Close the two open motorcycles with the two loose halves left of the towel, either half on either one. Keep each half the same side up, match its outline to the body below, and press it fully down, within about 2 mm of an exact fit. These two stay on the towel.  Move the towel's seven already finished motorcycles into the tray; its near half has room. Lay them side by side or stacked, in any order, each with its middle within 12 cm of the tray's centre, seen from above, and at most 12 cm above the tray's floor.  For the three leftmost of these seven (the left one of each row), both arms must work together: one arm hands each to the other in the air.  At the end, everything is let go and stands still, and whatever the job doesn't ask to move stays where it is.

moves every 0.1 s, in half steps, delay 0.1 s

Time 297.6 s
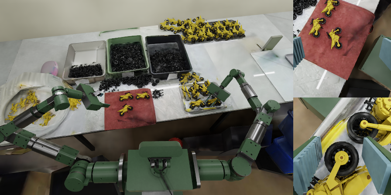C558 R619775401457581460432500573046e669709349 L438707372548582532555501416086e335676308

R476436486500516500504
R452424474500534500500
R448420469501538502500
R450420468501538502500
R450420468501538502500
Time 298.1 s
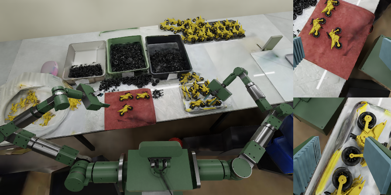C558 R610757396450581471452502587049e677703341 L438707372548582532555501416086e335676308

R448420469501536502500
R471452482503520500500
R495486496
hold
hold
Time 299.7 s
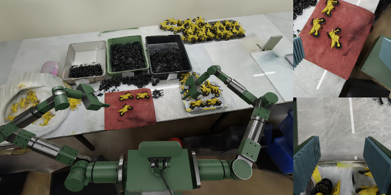C558 R562759410452588493495505600049e655696357 L438707372548582532555501416086e335676308

R311548521505520496500e363504561
R305546507506520501500e358504549
R306542492507518502500e357506538
R309536476506514505500e358508527
R316530463506512508500e364508515
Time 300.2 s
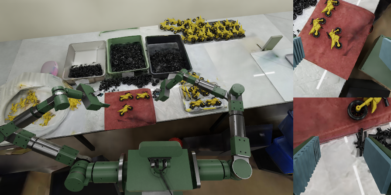C558 R513770414453588507516501599049e621697370 L438707372548582532555501416086e335676308

R329524453505510509500e374508504
R345518448503506510500e386508497
R367514446501506512500e403506492
R393510451500504510500e421506490
R422506462501502507500e443504491
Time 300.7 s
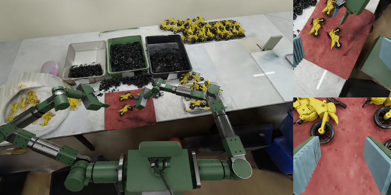C558 R473776402446583514524500597049e592699371 L438707372548582532555501416086e335676308

R456504476e465504494
R484502489e488502497
R496500498
hold
hold
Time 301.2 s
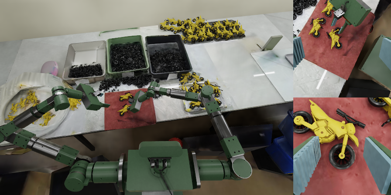C558 R465776398444582514525500597049e585700370 L438707372548582532555501416086e335676308

hold
R500512500500498500500
R500524500
R500518500
R500518500
R500524500
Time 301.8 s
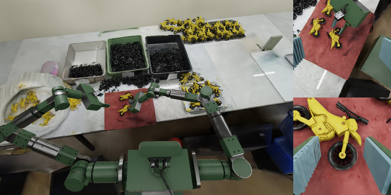C558 R465780398444582514525501597049e585702370 L438707372548582532555501416086e335676308

R502528499
R499516498
R499506498500498500460
R500502500500498500460
R500500500500500500465
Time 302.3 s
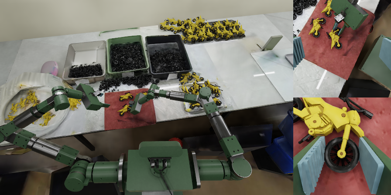C558 R465784398444582514524500597037e585705370 L438707372548582532555501416086e335676308

R500498500500500500465
R500500500500500500465
R500466500
R500430500
R524410489501508502490
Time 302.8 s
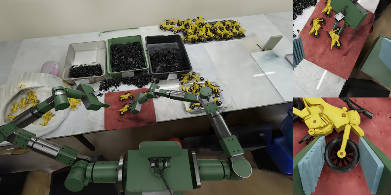C558 R465780399444582514524500597036e586701370 L438707372548582532555501416086e335676308

R553410474500518500490
R565408472502520499490
R565408472503520500490
R565408472503520500490
R565408472503520500490
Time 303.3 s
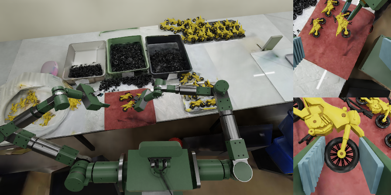C558 R479756391447582522540501592036e597678366 L438707372548582532555501416086e335676308

R563408471502520499490
R563406471502520499490e552422457
R536444485503510500490e533460477
R510482497
hold
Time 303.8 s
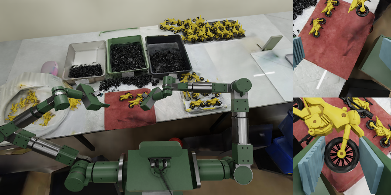C558 R492737385451582530552500585036e609660358 L438707372548582532555501416086e335676308

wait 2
R506500505e508502501
R529498521498502501490e530508502
R558498539e559518505
R587500556500506503490e588528505
R614504568500508503490e611536500
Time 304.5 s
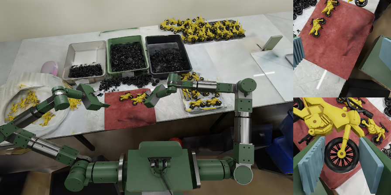C558 R500737391450581531553500585036e618663358 L438707372548582532555501416086e335676308

R639510571500508503490e631546489
R661520570500508503490e644554477
R676530563500510503490e650562462
R687538552500512503490e651566446
R695548536498512501490e646568430
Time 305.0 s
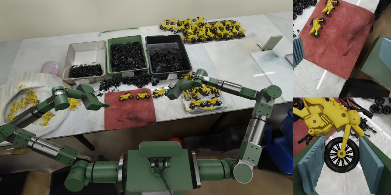C558 R540742408451580534559501581036e652676352 L438707372548582532555501416086e335676308

R694556518497512500490e636568414
R686560502499512498490e621564405
R675558488499510498490e605556398
R658556478498510497490e587548400
R635550471498510497490e567540407
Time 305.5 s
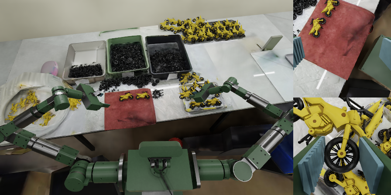C558 R588757409456581538565500576036e683692330 L438707372548582532555501416086e335676308

R608540469498506497490e551532419
R579530474499506498490e535522437
R545518483e519512462
R518506494e506504485
hold
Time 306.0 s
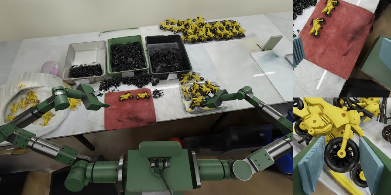C558 R609764403459582539569500573036e694698314 L438707372548582532555501416086e335676308

hold
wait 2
R500512500
R502524499499500498490
R500528497
R499528498
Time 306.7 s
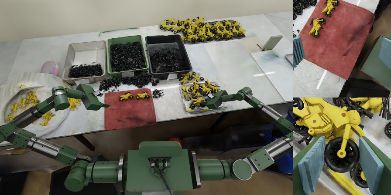C558 R609768403459583539569500573036e694699314 L438707372548582532555501416086e335676308

R500528500
R500516500500500500514
R500504500500500500509
R500500500500500500505
hold
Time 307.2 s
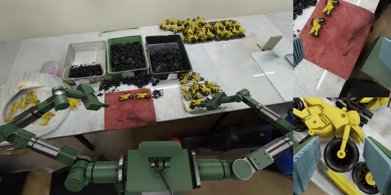C558 R609772403459583538569500573047e694700314 L438707372548582532555501416086e335676308

hold
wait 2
R500478500
R500456500
R519428482500500500540
R539410465500500500540
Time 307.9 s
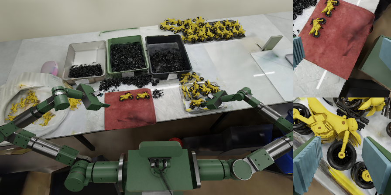C558 R610766402459583538569500573053e695698312 L438707372548582532555501416086e335676308

R549402459500500500526
R548404458501500502506
R548404458
R548404458
R527442476
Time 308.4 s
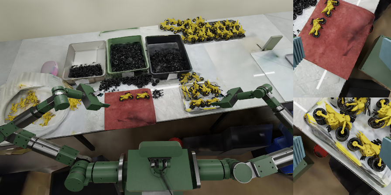C558 R621741391459583538568501573086e699696299 L438707372548582532555501416086e335676308

R505482494
hold
hold
hold
hold
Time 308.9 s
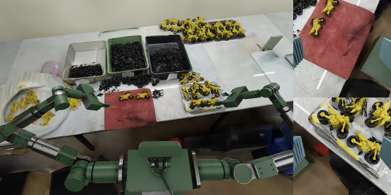C558 R623736389458582538568500573086e700696295 L438707372548582532555501416086e335676308

hold
hold
hold
hold
hold
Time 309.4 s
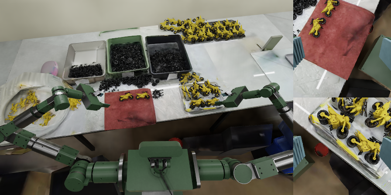C558 R623736389458583538568500573086e700696295 L438707372548582532555501416086e335676308

hold
hold
hold
hold
hold
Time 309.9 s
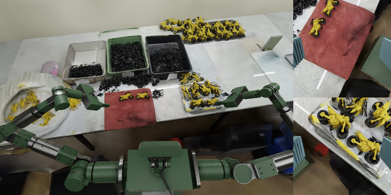C558 R623736389458583538568500573086e700696295 L438707372548582532555501416086e335676308

done
